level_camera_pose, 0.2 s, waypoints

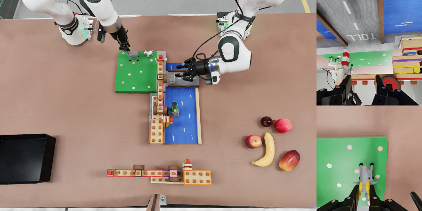R -188 895 663, 20 98 3, 0 -3 100, 21. L 91 905 513, -85 51 15, -17 -1 -98, 47. Camera 1047, -2 94 33, 100 2 0
R453724416520598503500497600021 L523726378415551515483499402047

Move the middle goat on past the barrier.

R453721418524597499502500600000 L523726378415551515483499402046
